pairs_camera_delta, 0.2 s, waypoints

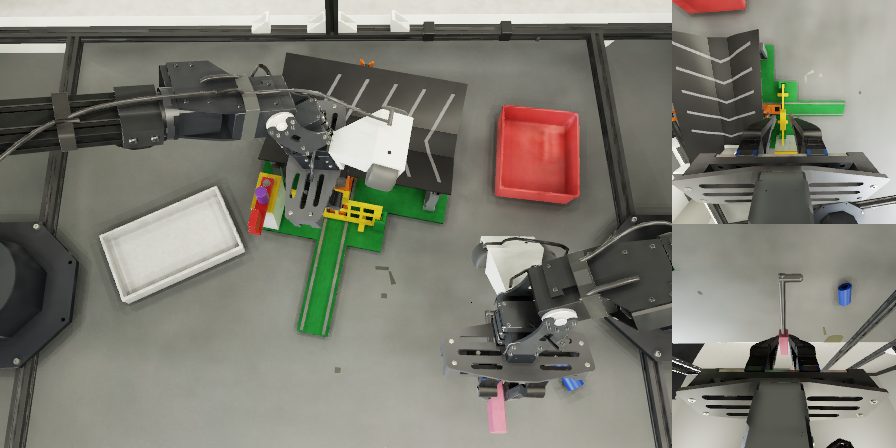R 186 194 642, -1 63 77, 100 2 0, 16. L 2 -42 714, 30 34 89, -19 94 -30, 29. Camera 780, 0 -30 -95

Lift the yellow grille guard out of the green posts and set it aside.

R: rotation rx=+0.0 ry=+0.0 rz=-0.1 grip=-16 | L: position x=-1 y=+1 z=+3 rotation rx=-0.2 ry=-0.2 rz=+0.5 grip=+1
